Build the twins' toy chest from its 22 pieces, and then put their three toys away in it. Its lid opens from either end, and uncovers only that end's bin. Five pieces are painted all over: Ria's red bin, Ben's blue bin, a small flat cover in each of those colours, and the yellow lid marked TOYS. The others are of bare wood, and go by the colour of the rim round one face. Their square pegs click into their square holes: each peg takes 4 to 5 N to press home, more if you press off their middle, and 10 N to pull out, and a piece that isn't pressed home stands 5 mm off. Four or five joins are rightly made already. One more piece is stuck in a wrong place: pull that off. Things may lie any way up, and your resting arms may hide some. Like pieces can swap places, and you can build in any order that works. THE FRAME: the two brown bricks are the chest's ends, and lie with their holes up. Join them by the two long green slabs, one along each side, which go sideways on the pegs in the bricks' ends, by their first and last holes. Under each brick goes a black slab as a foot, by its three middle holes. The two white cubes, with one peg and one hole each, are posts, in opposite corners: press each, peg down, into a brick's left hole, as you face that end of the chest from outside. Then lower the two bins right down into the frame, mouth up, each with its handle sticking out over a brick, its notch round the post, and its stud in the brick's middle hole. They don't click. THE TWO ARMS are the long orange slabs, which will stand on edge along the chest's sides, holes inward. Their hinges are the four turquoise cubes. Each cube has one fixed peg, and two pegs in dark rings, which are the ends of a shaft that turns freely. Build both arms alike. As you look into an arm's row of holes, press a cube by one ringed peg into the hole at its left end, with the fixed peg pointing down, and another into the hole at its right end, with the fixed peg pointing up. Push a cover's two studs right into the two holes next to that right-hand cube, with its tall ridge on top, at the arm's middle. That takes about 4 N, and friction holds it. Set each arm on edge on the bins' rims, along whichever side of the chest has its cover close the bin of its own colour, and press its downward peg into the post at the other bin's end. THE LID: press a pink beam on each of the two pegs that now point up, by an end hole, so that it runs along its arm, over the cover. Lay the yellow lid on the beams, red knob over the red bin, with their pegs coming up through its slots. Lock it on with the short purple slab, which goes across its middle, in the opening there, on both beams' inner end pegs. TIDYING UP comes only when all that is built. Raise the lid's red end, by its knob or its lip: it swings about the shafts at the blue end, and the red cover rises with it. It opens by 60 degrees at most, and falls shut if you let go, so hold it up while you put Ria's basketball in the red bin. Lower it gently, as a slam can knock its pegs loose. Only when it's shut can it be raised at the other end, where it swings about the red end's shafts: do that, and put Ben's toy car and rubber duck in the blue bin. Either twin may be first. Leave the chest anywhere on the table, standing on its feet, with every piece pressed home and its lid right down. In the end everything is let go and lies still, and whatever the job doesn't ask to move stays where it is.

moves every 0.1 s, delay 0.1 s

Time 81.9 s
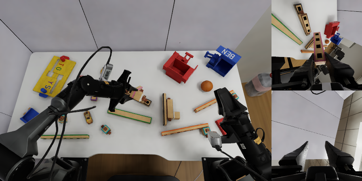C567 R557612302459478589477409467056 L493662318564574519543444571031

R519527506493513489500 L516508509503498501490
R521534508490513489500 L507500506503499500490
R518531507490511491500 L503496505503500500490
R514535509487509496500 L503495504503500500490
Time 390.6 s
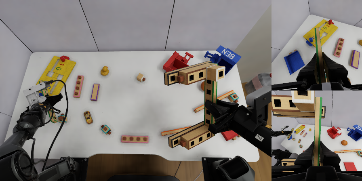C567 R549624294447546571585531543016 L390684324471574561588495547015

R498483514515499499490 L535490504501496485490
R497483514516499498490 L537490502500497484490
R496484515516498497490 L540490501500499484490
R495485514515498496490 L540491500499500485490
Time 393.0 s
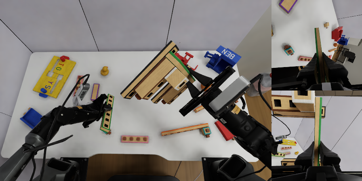C567 R525601311430484570567451556016 L467672305555576534557436551015

R474514496511491494490 L534472473495509486490
R473517494511490494490 L532471472495509485490
R472520493511490494490 L531470470494510485490
R474519491511490494490 L529470470494510486490
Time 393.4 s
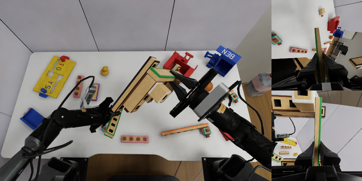C567 R517605310422481560557438554016 L477666298568569525551431551015

R477520491509490496490 L526471471496510487490
R480520491507491496490 L521473474496509489490
R483520492505492497490 L517475477497508490490
R486518494504493498490 L514478480497507491490
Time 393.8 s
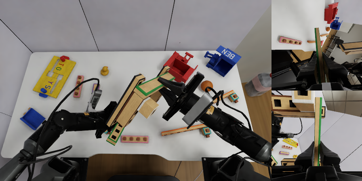C567 R509609307416479549548429551016 L485659290578561516546428551015

R490514495502494499490 L511481485498505493490
R492513495501495499490 L510482488499505494490
R493513496500496499490 L509482490500504495490
R494513497500496499490 L509482490500504495490
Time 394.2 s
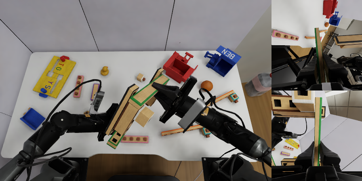C567 R506612304412478543543425550016 L488656287581557511544427552015

R494514498499497499490 L508483491499504495490
R495514498499497499490 L508483491499504495490
R495514498499497499490 L508483491499504495490
R496512499499497500490 L506485492500504496490
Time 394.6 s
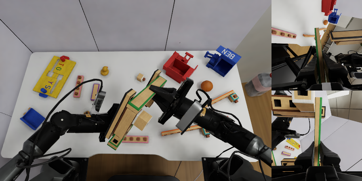C567 R504614303411479539540423550016 L490654286583555510543426552015

R498509499 L505487493500503497490
R499507500 L503489494500503498490
R500507502 L503490495500503498490
R500507502 L502491495501503498490
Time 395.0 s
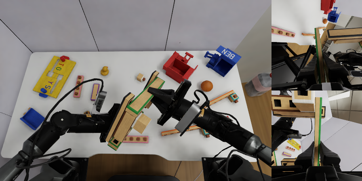C567 R503615302410478537539422550016 L490653285584554508542426552015

R501507502497500500490 L502492495501502498490
R501507502 L502492495
R500507502497500500490 L502492496
R501507502497500500490 L502492496
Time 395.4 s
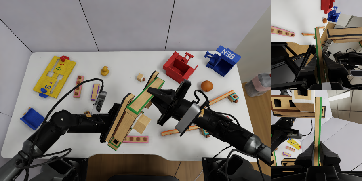C567 R503615302409478537539422550016 L491652285584554508542426552015

R501507502497500500490 L502492496
R501507503497500500490 L502492496
R501506503496500500490 L502492496
R501506503496500501490 L502492496
R500506502496500501490 L501493497
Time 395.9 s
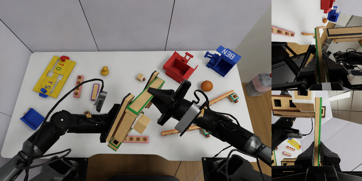C567 R503615302409479536538422549016 L491652284584553508542425551015

R501506503496500501490 L501494498
R501506503497501501490 L501496498
R501506503496501501490 L501497498
R501506503496500501490 L501498498
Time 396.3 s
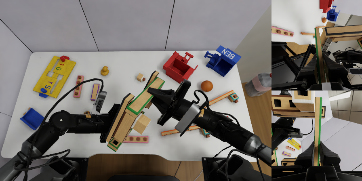C567 R503615302409479537538422549016 L491651284585553508542425551015

R501506503496500501490 L500498499
R501506503496500501490 L500498499
R500506502496500501490 L500498499
R500506502496500501490 L500498499
R501506502496500501490 L500498499
R501506503496500501490
R501506503496500501490
R501506503496500501490
R500506502496500501490
R500506502496500501490
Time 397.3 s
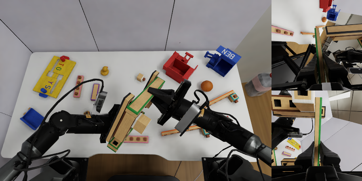C567 R503615302409479537538422549016 L491651284585552507542425550015

R500506502497500501490
R501505503497500501490
R501504502497500501490
R501504502497500501490
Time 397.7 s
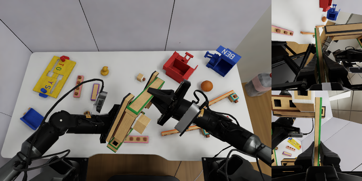C567 R503616302409479537538422550016 L491650283585552507542425550015

R501504502497500501490
R501504502 L500500497502501499490
R501504502 L500501495503501498490
R501504502 L499502493505501498490
R501504502 L498505492505501498490
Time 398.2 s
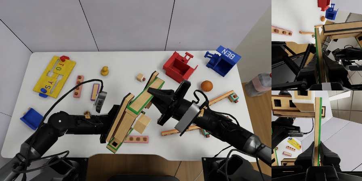C567 R503615302409479537538422550016 L491649283586550507541423548015

R501504502 L499506494503501499490
R500503501 L499506498
R500502501 L502500503
L505494507
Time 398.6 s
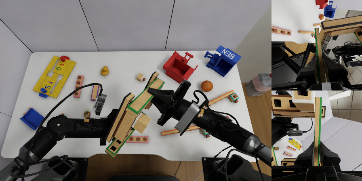C567 R503616302409479537538423551016 L491649281587548507540420545015

L506492508
L506494508
L503498508
L502500509500498502490
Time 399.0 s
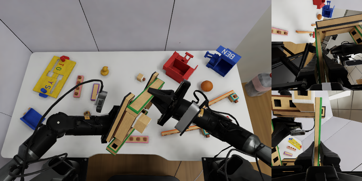C567 R503616302409479537538423551016 L493645282588547508539419544015

L501500509
L501500509
L501500508
L501501507
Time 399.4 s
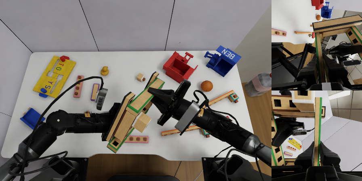C567 R503616303410479537539424552016 L494643284588547509539419544015

L501502506
L501502506
L500503505
L500503505
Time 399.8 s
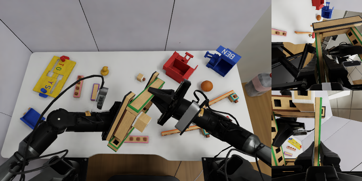C567 R503616303410479538539424552016 L494643284588548508540420545015

L500503504
L500503505
L500503505
L500503505
L500503505
L500503505
L500502504
L500502503
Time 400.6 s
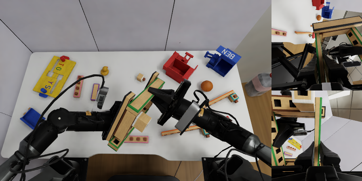C567 R503616303410479538539424552016 L494643285587548508540420545015

L499502502
L499501502
L499501502
L499502502
L499502502
L499501502
L499501502
L499502502
L499502502
L499501502
L499501502
L499502502
L499501502
L498503501499500501490
L496505500498500502490
L495506499
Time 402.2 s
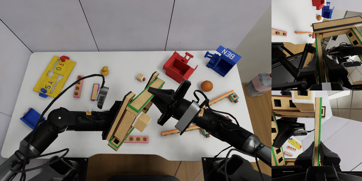C567 R503616303410479538539424552016 L494643285587548508540420545015

L495507498
L496507499
L496507499
L496508501
L495509504
